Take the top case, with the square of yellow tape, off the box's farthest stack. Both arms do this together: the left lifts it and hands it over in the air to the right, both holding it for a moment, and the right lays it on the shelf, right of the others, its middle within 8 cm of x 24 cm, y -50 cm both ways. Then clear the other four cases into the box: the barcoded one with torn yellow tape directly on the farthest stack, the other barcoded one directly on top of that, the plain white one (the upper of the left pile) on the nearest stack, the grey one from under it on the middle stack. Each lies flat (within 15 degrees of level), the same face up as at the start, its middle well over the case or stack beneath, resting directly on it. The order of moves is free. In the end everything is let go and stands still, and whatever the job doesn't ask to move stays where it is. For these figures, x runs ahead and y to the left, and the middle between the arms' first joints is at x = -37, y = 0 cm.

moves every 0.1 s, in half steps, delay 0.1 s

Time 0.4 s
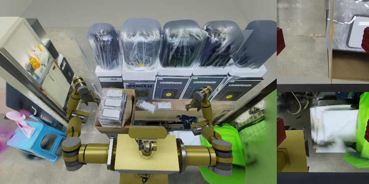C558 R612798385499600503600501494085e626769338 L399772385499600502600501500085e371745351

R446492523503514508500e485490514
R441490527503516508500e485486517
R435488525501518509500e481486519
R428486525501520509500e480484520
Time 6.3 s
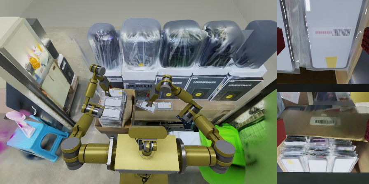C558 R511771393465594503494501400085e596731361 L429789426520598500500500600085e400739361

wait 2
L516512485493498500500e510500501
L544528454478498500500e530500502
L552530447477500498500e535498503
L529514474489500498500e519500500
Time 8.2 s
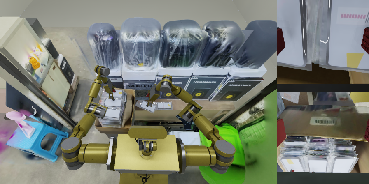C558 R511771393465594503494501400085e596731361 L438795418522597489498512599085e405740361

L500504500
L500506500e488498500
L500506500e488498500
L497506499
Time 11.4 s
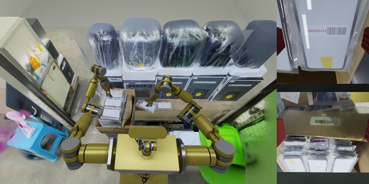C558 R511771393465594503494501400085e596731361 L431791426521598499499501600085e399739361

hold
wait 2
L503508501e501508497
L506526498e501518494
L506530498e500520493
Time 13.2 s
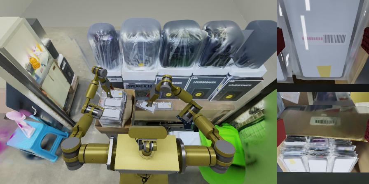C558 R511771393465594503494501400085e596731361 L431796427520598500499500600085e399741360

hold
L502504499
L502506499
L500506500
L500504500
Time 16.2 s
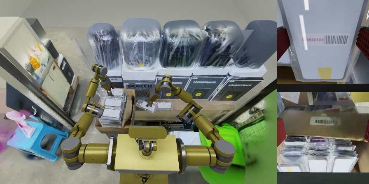C558 R511771393465594503494501400085e596731361 L436788425520598501499500600076e403738361

L691480426498506497490e610516490
L712466405499508496490e627514479
L706452392501508494490e629508471
L685444392502506492490e617500467
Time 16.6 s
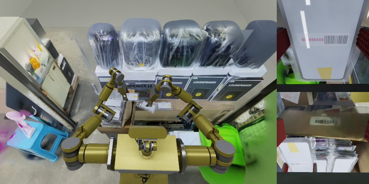C558 R511771393465594503494501400085e596731361 L475782409522598498502501600076e423741359

L642450407502504492490e591498467
L581466440501502494490e568500472
L526486478e555510471
L503498498e554516470
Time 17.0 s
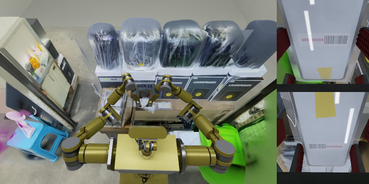C558 R511771393465594503494501400085e596731361 L499774392526596498504501600076e435739357

Le554518470
Le554516470
Le554516470
R500502500
R499506498498498501500
R501506497
R501504497e520490506
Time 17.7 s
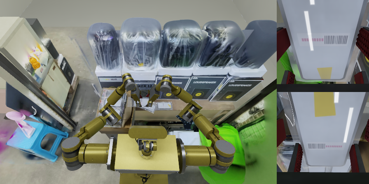C558 R510771392465594502495501400085e596731361 L500774392526596498504501600076e435739357

R499504498e523488506
R504506502501500502500
R502506499
R501506497
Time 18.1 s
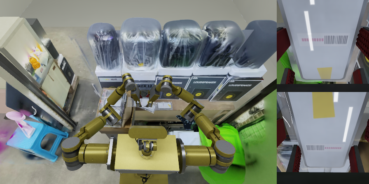C558 R510772392464593502496500400085e599730362 L500774392526596498504501600076e435739357

R499504498498498501500
hold
R500502500e508492502
R499504498e508492502
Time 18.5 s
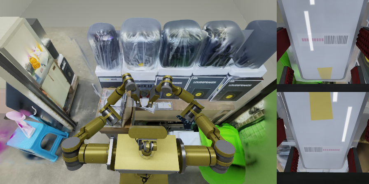C558 R510773391463593501497500400085e600731362 L500774392526596498504501600076e435739357

R500506500
R498506501
hold
hold
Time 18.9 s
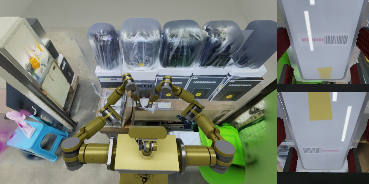C558 R510774391463593501497500400085e600731362 L500774392526596498504501600076e435739357

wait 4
R500500500500500500480
R500500500500500500480
R500500500500500500484
R499500498500500500490
R499500498500500500490
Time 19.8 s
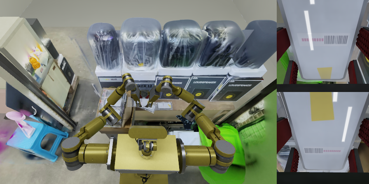C558 R510774392463593501496500400075e601731362 L499774392526596498504501600076e435739357

R500500500500500500490
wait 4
L500500500500500500514
L500500500500500500508
L500500500500500500507
hold
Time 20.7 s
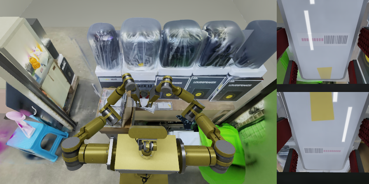C558 R510774392463593501496500400076e601731362 L500774392526596498504501600080e435739357

hold
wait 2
L497490499
L494482499
L486470500
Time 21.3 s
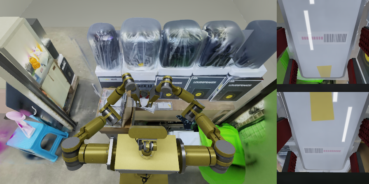C558 R510774392463593501496500400076e601731362 L499773392526596498505500600081e434738357

L477462501e474472519
L485476503e477478515
L493494504
hold
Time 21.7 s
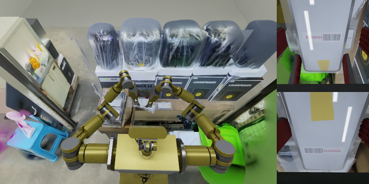C558 R510774392463593501496500400076e601731362 L496767393526596499504500600081e431734360

hold
R506506506e504504499
R521524525497504502490e519514497
R544550550493506504490e540526495
R573576572491510508490e558538491
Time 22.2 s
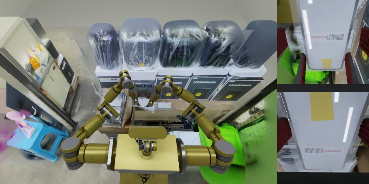C558 R513777395462593500495498400076e604733361 L496767393526596499504500600081e431734360

R602600587489514509490e575548482
R632624593491518508490e582550475
R665640593493522507490e591550467
R699654583495522503490e595548459
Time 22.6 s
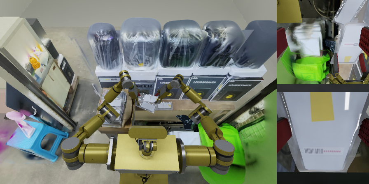C558 R536799414456590499486492401076e619742357 L496767393526596499504500600081e431734360

R725658566497524499490e595542452
R743656543499526496490e594536446
R752648520502524492490e589530442
R749632498504520488490e580522443
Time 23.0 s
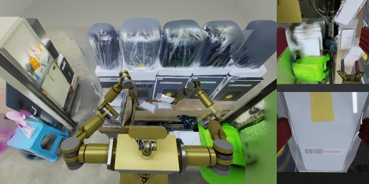C558 R583831426457590506471492405076e638750347 L496767393526596499504500600081e431734360

R729608482504518488490e569514448
R697584472504514488490e555508457
R648560471502512489490e540504467
R588534478500506493490e523502480
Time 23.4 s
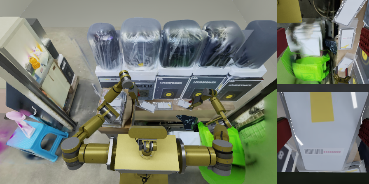C558 R628853423466593514460498409076e651753338 L496767393526596499504500600081e431734360

R534512490e507500496
R506500498
R500500500
hold
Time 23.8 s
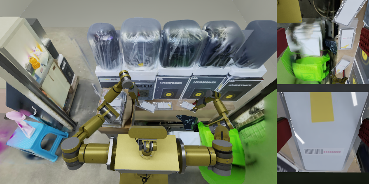C558 R635856420468594514458499409076e654754336 L496767393526596499504500600081e431734360

hold
R501502502
R500504500
R500504500
R500506500
R498506501
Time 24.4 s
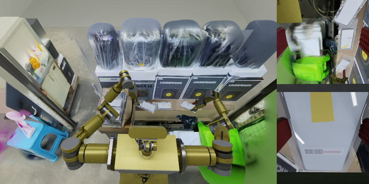C558 R635856421468594514458499409076e654754336 L496767393526596499504500600081e431734360

R500506500
R501504502
R501504502500502500490
R500504500
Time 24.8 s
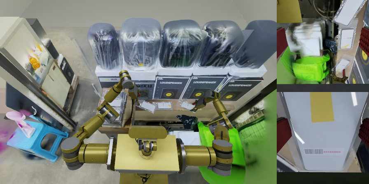C558 R635857421468594514458499409076e653754336 L496767393526596499504500600081e431734360

R500506500
R500506500
R500504500
R500504500
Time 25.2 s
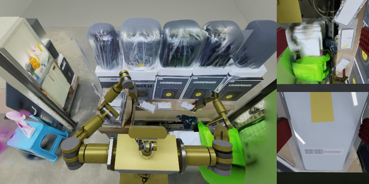C558 R635858421468594514457499409076e653754336 L496767393526596499504500600081e431734360

R500506500
R500506500
R500506500
hold
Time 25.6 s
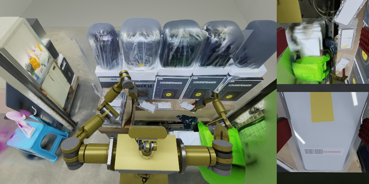C558 R635859421468594514458499409076e652754337 L496767393526596499504500600081e431734360

R500500500
hold
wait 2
R500500500500500500514
R500500500500500500509
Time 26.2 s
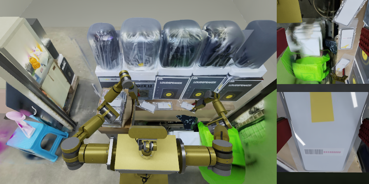C558 R635859421468594514458499409076e652754337 L496767393526596499504500600081e431734360

R500500500500500500507
R500500500500500500505
hold
hold
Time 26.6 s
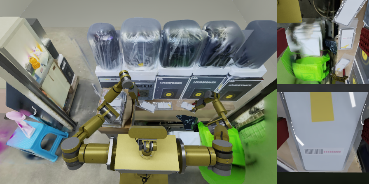C558 R635859421468594514458499409080e652754337 L496767393526596499504500600081e431734360

hold
R499490503
R501478504
R491454501
R484434498
R462424493
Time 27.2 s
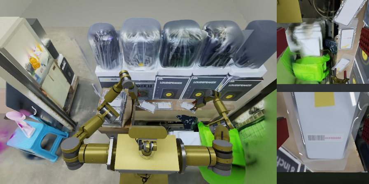C558 R633852422467593515457500410080e655753335 L496767393526596499504500600081e431734360

R440418489
R425422487
R420428490
R452460496
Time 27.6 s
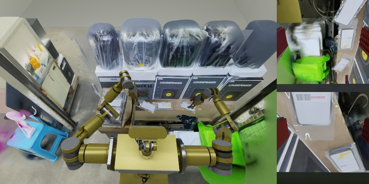C558 R620835420468593515457499410080e659752332 L496767393526596499504500600081e431734360

R487490499
hold
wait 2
R489508502502496499500e492508503
R460532505504486495500e468526509
